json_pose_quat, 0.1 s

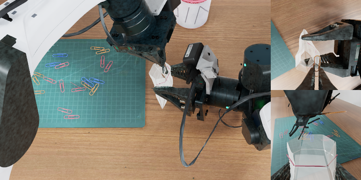R 368 -15 71, 32 93 -19, 94 -33 -2, 48. L 372 -2 143, -5 -37 -93, -33 -87 37, 7. Camera -22 7 715, 50 5 -87, 4 -100 -3
{"right": {"position": [0.368, -0.015, 0.071], "rotation": [0.377, -0.631, -0.441, -0.515], "gripper": 0.048}, "left": {"position": [0.372, -0.002, 0.143], "rotation": [0.190, 0.967, -0.168, 0.007], "gripper": 0.007}}

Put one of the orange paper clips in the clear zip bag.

{"right": {"gripper": 0.043}, "left": {"position": [0.369, 0.002, 0.112], "rotation": [0.173, 0.969, -0.175, -0.028], "gripper": 0.003}}
